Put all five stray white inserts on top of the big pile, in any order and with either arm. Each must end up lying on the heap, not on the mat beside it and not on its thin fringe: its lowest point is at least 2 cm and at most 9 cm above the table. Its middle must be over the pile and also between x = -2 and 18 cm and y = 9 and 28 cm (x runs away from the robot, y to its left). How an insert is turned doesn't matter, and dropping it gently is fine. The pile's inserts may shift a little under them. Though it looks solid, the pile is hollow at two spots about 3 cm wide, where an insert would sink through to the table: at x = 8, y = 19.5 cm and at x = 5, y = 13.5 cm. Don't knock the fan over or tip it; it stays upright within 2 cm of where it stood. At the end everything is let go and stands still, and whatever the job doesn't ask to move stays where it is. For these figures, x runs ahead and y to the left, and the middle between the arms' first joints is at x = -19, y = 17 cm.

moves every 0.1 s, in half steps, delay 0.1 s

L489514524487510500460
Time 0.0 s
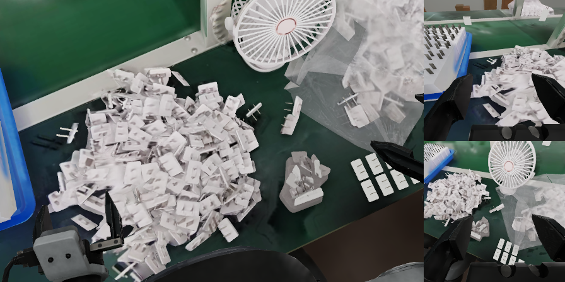C576 R554635293439557555571508570080e581629232 L454660272477531592597498525080e478644187

L480528548474520501460
L475538555461526501460
L476548542454524498478
L476550536450524497491
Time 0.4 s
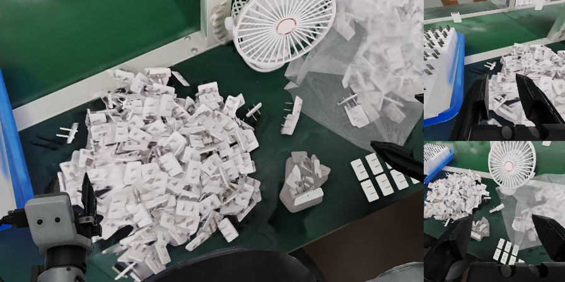C576 R554635293439557555571508570080e581629232 L451662282489543589599504510028e467648199

L476550536450524497500
L477546534454522498500
L480542531458520497500
L485534522467516496500
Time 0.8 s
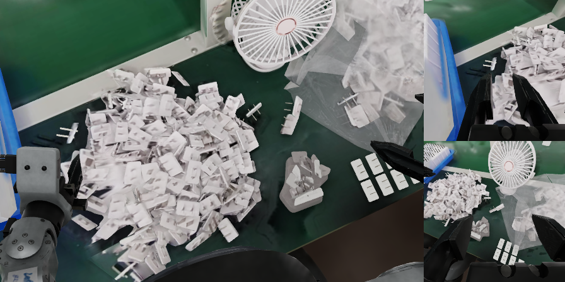C576 R554635293439557555571508570080e581629232 L448668290502564577600504494027e453647213

L487528519475510497500
L489520517482508498500
L487512519487506500500
L485508518489504500500
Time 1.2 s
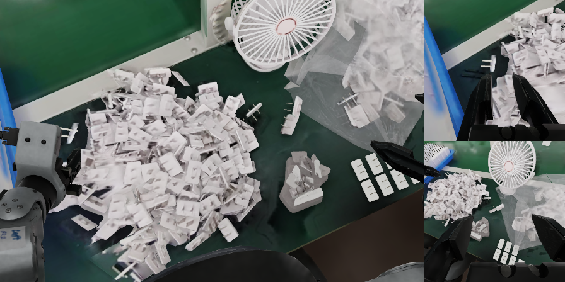C576 R554635293439557555571508570080e581629232 L447672293508573568599502486027e448644221

L486504516493504502500
L485500518495504502500
L485500518495504502500
L484498520496502500500
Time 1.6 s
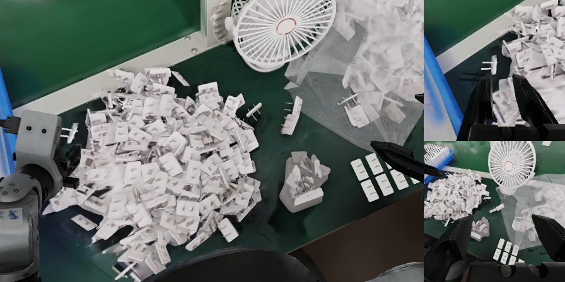C576 R554635293439557555571508570080e581629232 L447674295511577563598500482027e446642225

L484496513
L486492510
L486488508
L486488508
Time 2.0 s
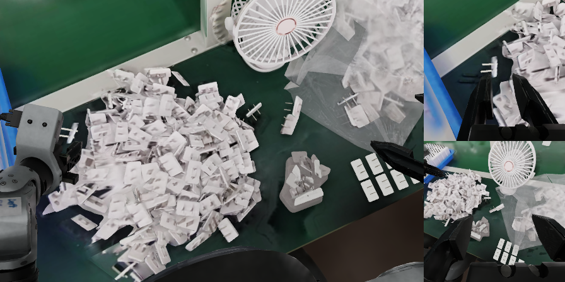C576 R554635293439557555571508570080e581629232 L446675296513578561598499481027e445641227

L486488508
L486488508
L487488506
L490492505
L495496502
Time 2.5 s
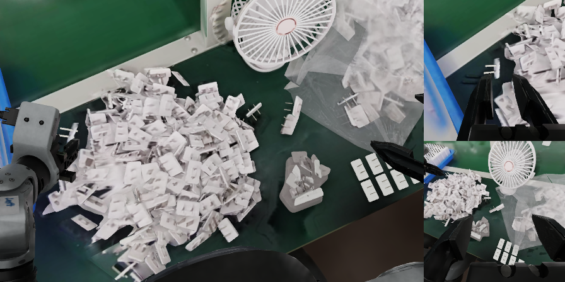C576 R554635293439557555571508570080e581629232 L445674297511577562598500482027e445640227

hold
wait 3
L501514509
L501526513
L503534516
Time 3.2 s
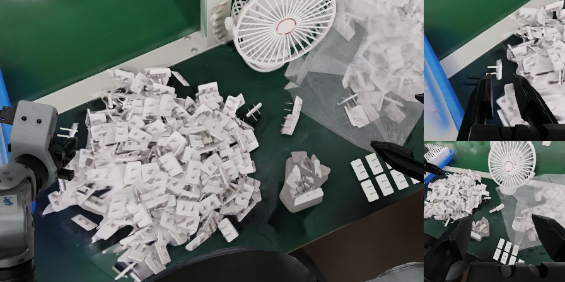C576 R554635293439557555571509570080e581629232 L445675298511577563598500482027e445640228

L502532511
L502526511
L501522509
L504520508
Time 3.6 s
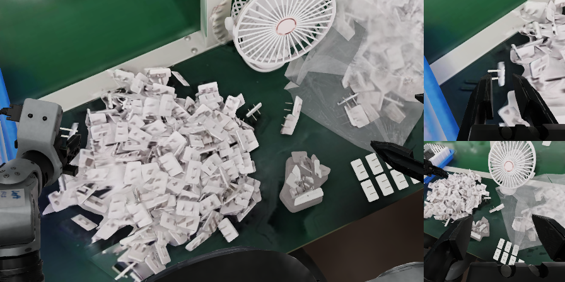C576 R554635293439557555571509570080e581629232 L445680300511577563598500482027e447641229

L504518508
L504518506
L502516505
L503512503
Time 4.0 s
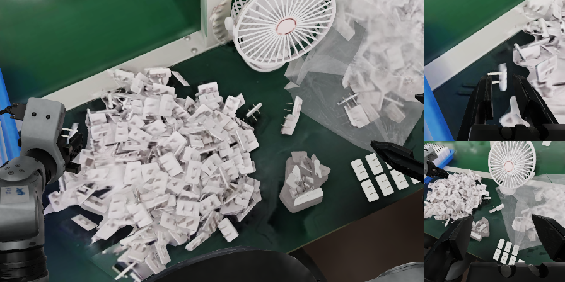C576 R554635293439557555571509570080e581629232 L445682301511577563598500482027e447641230

L504508500
L505506498
L505506498
L505506498
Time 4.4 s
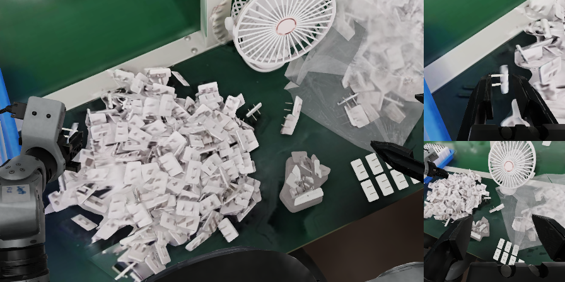C576 R554635293439557555571509570080e581629232 L444682302511577563598501482027e448642230

L505506498
L505506498
L503506497
L503504497
L503504497
L503504497
L501504496
L501504496
L501504496
L501504496
L501504496
L501502496
L501502496
L501502496
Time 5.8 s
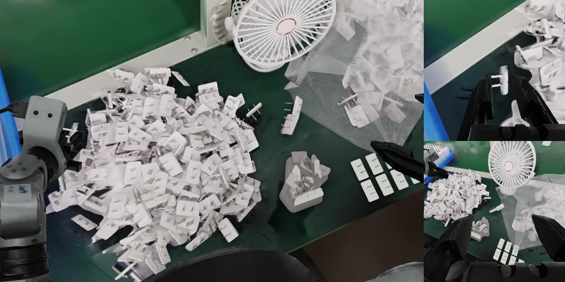C576 R554635293439557555571509570080e581629232 L445683302511577563598501482027e448642230

hold
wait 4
L500502500500500500494
L500502500500500500494
L497502501499500502488
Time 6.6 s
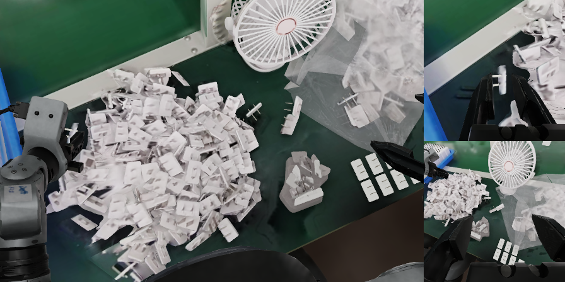C576 R554635293439557555571509570080e581629232 L445683302512577563598500481022e448642230

L496502500499498502488
L494500500499498502490
L494498500499498502493
L496498500499498502495
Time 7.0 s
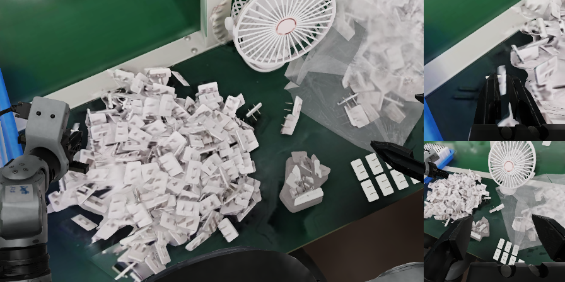C576 R554635293439557555571509570080e581629232 L446683302512577563598500481012e448642230

L496498500499498502495
L494472493500498500504
L493446489
L498450493
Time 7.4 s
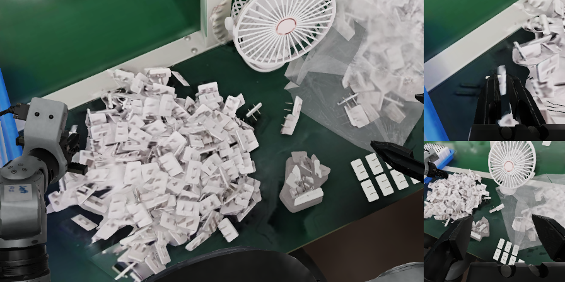C576 R554635293439557555571509570080e581629232 L443682298509580559599501484012e447641230

L509460510509504499500
L509474516511504500500
L507478515511504500500
L505480515509504499500
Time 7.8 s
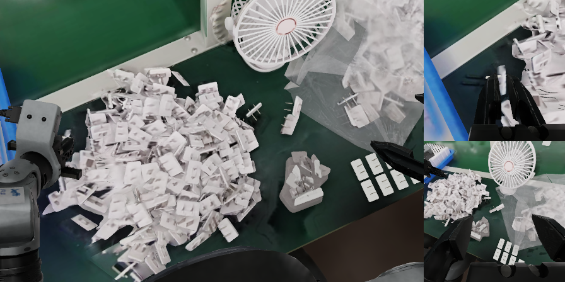C576 R554635293439557555571509570080e581629232 L444679298509580559599501484012e446641229

L505480517509504499500
L505484515507504498500
L502486511506502500500
L500492506
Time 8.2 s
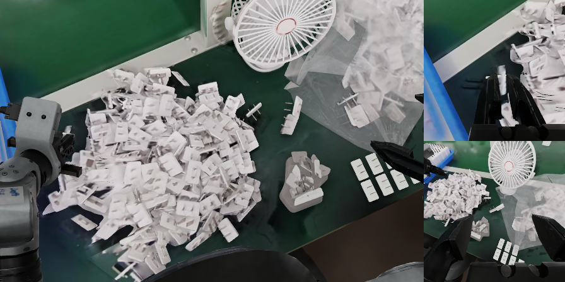C576 R554635293439557555571509570080e581629232 L444677299510578562598501482012e446640229

L499496502
hold
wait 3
L505488498
L510478497500502500500
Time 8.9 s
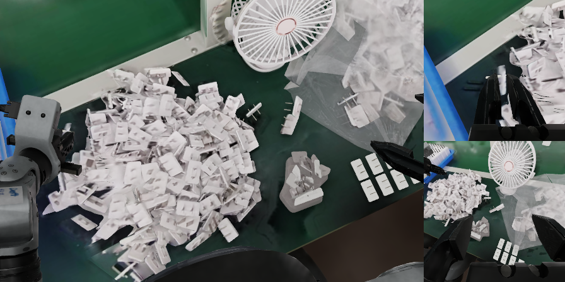C576 R554635293439557555571509570080e581629232 L445676300511577563598501482012e446640230

L531468497498504499500
L549464501500506500500
L563472502498506499500
L563484502
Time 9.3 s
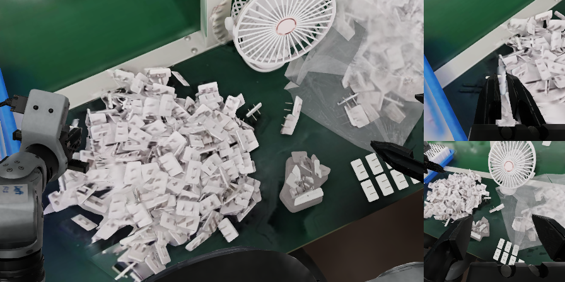C576 R554635293439557555571509570080e581629232 L452670300513577563598501479012e447640232

L553492500497504501500
L542496501
L532502501497504501500
L529508502
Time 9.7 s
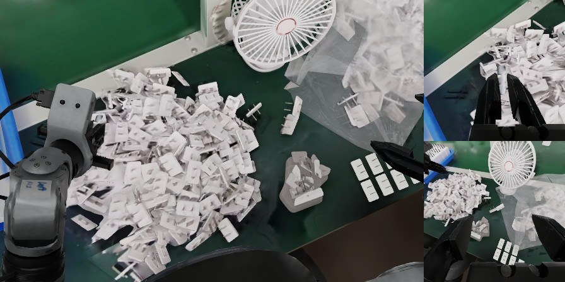C576 R554635293439557555571509570080e581629232 L460668301515577562597500477012e451642234

L523510500
L521508501499504502500
L517508500
L515514499
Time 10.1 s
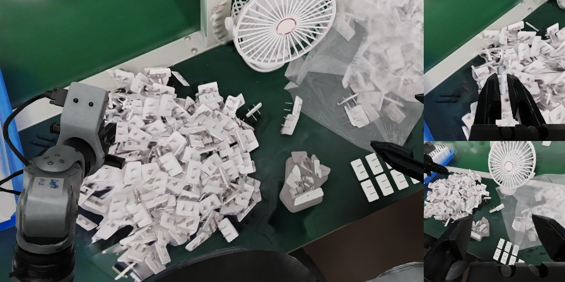C576 R554635293439557555571509570080e581629232 L463669301515577562597500476012e452643235

L513516500
L509518499
L507516498
L505512498
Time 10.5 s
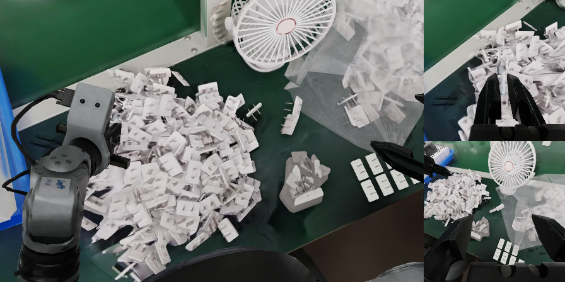C576 R554635293439557555571509570080e581629232 L464671302515577562597501475012e453643235

L505510498e496498499
L503508497
L508508495
L509504499
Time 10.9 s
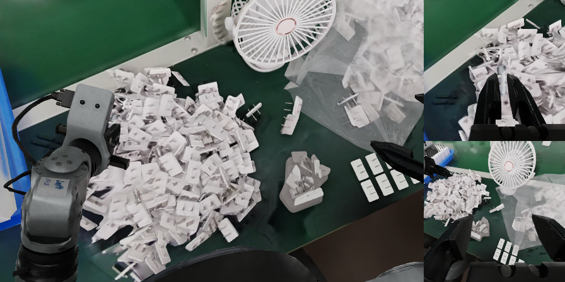C576 R554635293439557555571509570080e581629232 L464671301515577562597501476012e453643235

L503504499
L503504499
hold
hold
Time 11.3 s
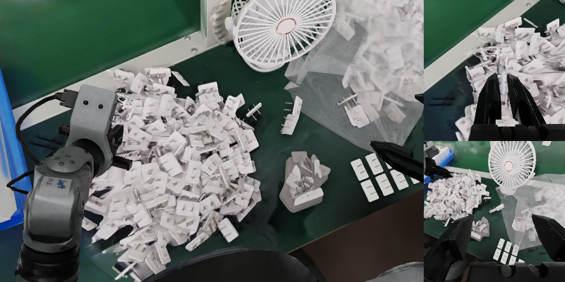C576 R554635293439557555571509570080e581629232 L464672301515577562597501475012e453643235

hold
hold
hold
L500500500500500500514
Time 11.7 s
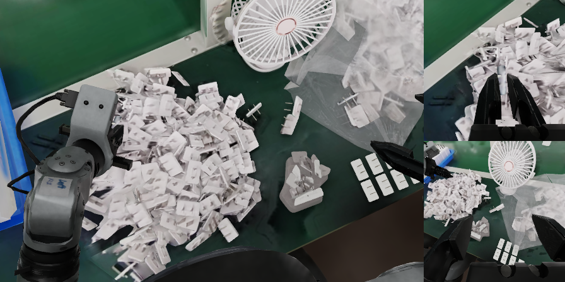C576 R554635293439557555571509570080e581629232 L464672301515577562597501475012e453643235

L500500500500500500509
L500500500500500500505
hold
hold
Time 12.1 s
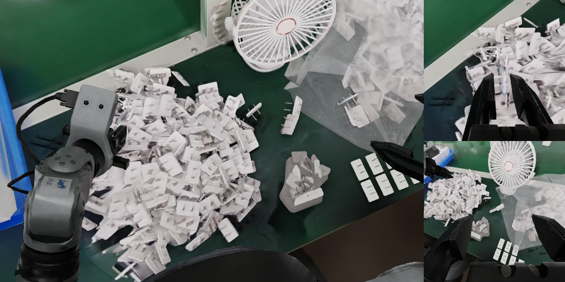C576 R554635293439557555571509570080e581629232 L464672301515577562597501475021e453643235

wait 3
L498482499
L500466500
L493460491501504498500
L485466482503508497500
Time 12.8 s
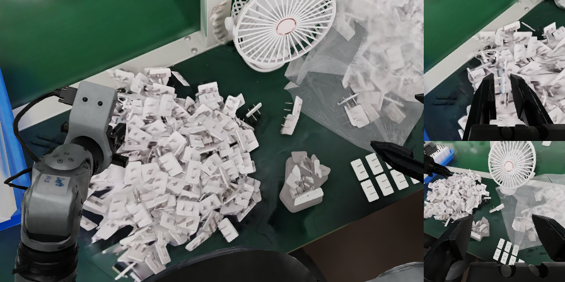C576 R554635293439557555571509570080e581629232 L464668301515577562597501474021e450642235

L476470466507520494500
L474468456512532492500
L469466450516540491500
L477462453517542487500
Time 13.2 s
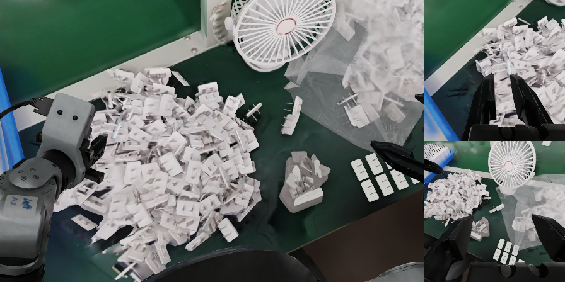C576 R554635293439557555571509570080e581629232 L458664294526575561592500460021e443637228

L489468472514528490500
L487470478514524490500
L481478476512522492500
L470480472510520495500
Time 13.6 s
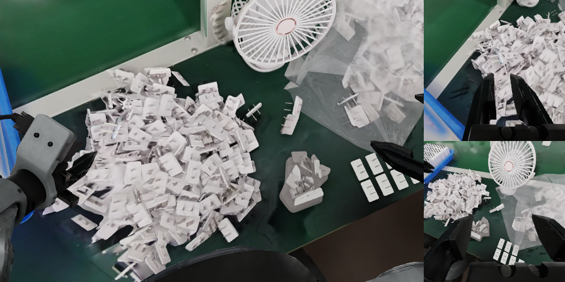C576 R554635293439557555571509570080e581629232 L456660287541569560583498444021e437633218

L478480484510516495500
L478482485510512497500
L477488487507510498500
L477490487506508500500
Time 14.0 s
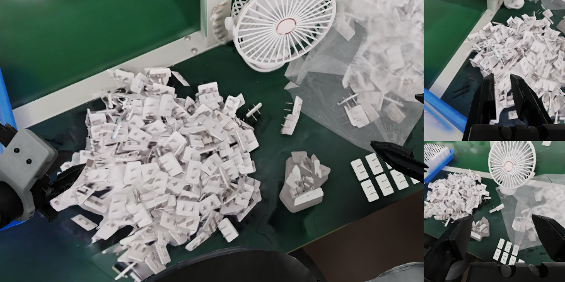C576 R554635293439557555571509570080e581629232 L454658284550565558577498436021e435630213

L479490488506506500500
L477492487504506500500
L477490487504506500500
L478492490504504500500
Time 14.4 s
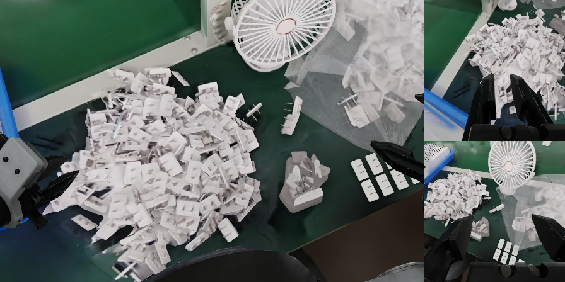C576 R554635293439557555571509570080e581629232 L452657282554562556573499431021e435629211

L484494492
L486496497
L487496500
L487498500
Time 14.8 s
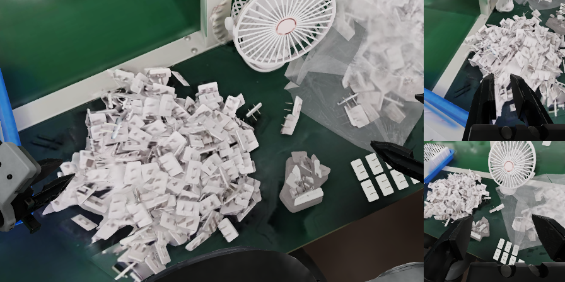C576 R554635293439557555571509570080e581629232 L452657282556561556571499430021e435629211

L487498500
L490498498e495490496
L494498498e495490496
hold
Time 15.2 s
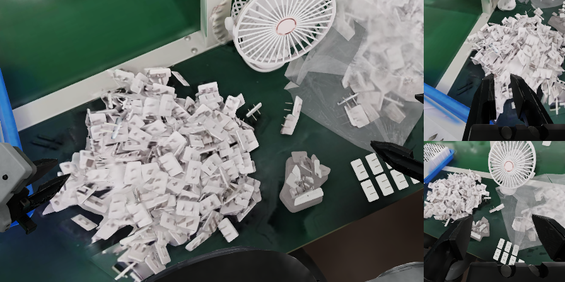C576 R554635293439557555571509570080e581629232 L450656281553562557572501431021e435628210

L504502500
hold
hold
hold
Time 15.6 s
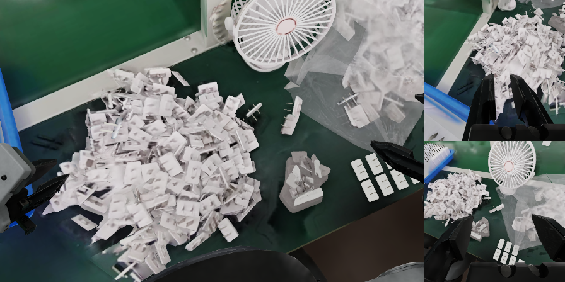C576 R554635293439557555571509570080e581629232 L450656281554562557572500431021e434628210

hold
hold
R497500501e499500502
R493500506501496503500e500502506
R488502510503490503500e500504513
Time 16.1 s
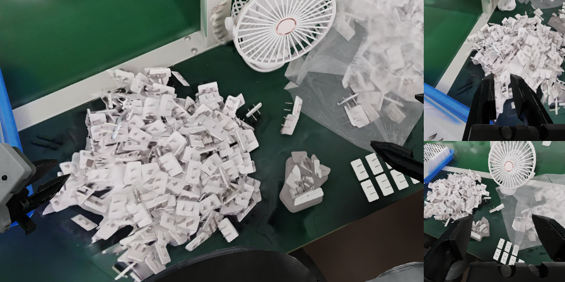C576 R554635293438557555571509570080e581630233 L450656281554562557572500431021e434628210

R479504518502484505500e499506519
R470506523504480506500e499506527
R464508527504476506500e496506533
R457512529506472507500e495508537
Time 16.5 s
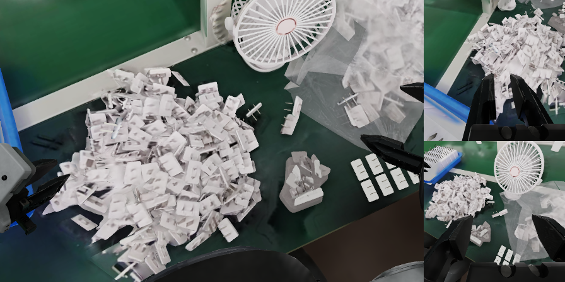C576 R549635297430552549562510578080e581631237 L450656281554562557572500431021e434628210

R452516531506468507500e496508541
R444520531507464505500e492506544
R438524528506462502500e492504550
R435530525506458500500e489502553
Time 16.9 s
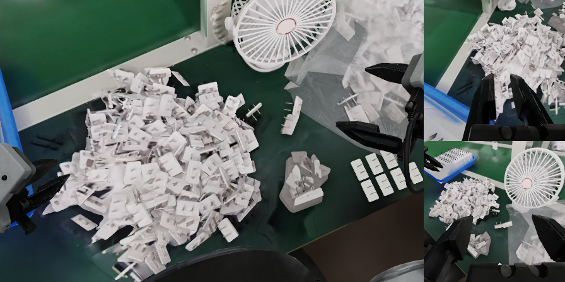C576 R539638303420547536545509589080e579632245 L450656281554562557572500431021e434628210

R432534522508456496500e486500555
R432540517509454493500e486498556
R432544511509454488500e484494556
R436550506509452486500e484490556
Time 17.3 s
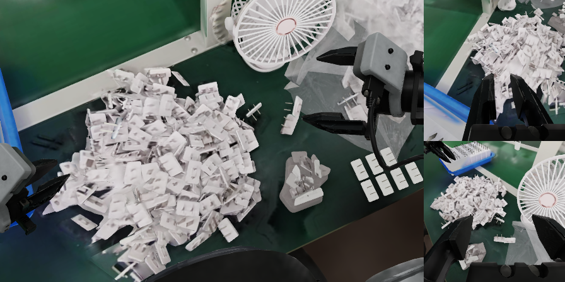C576 R528644306414548517521503598080e577632255 L450656281554562557572500431021e434628210

R442554500511452483500e482486555
R452558497512452479500e481484553
R462560492511452476500e481482551
R476562491512452473500e480478548
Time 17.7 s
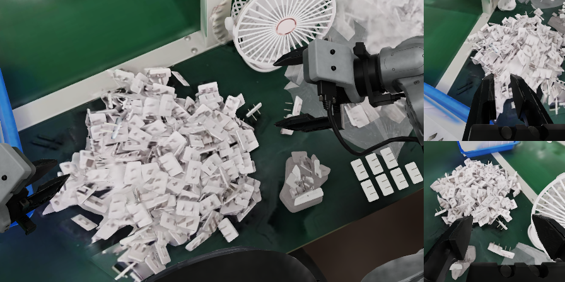C576 R519654306418558496493497600080e574629264 L450656281554562557572500431021e434628210

R489562490513454471500e482476544
R502558490513454471500e481476540
R514554492512456468500e482474538
R523548496512460468500e483474534
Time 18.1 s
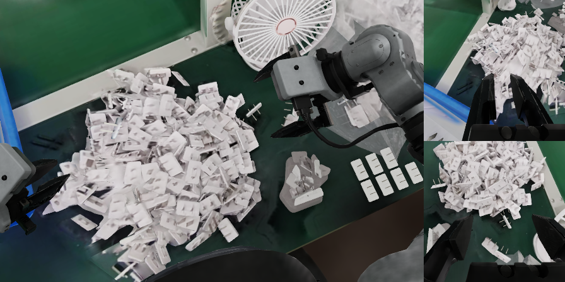C576 R518665304433572481466494594080e571626271 L450656281554562557572500431021e434628210

R533544497512464468500e487474529
R539536499510466472500e488476526
R543528505510470474500e489476524
R542520507509474476500e491478520
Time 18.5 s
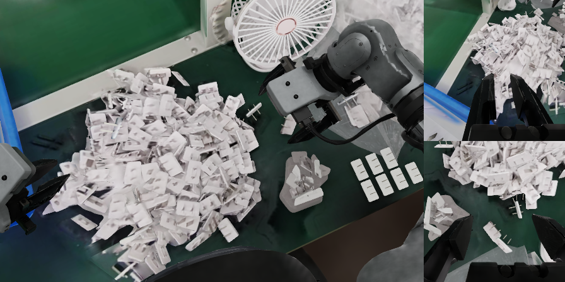C576 R525672303452584473447497585080e568622276 L450656281554562557572500431021e434628210

R540514508508478477500e492480516
R533508508506482483500e493482514
R526502510505486487500e494486511
R518496509505492493500e497490508
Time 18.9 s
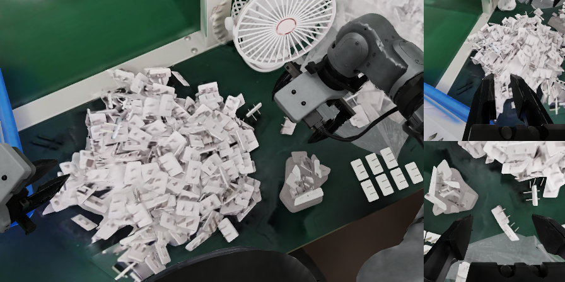C576 R531676304466589471437502578080e567619278 L450656281554562557572500431021e434628210

R507494509503496497500e499494504
R498490510
R495490509
R492490510
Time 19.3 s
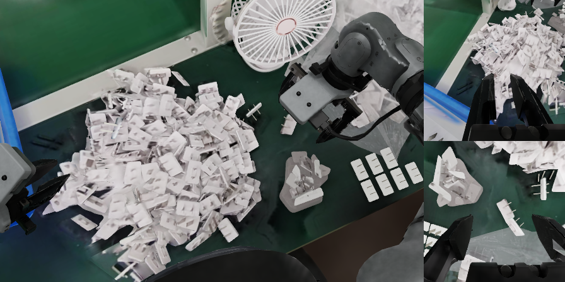C576 R533676303468590470436503577080e567619279 L450656281554562557572500431021e434628210

R492490510
R495492509
R497496503
R497496501
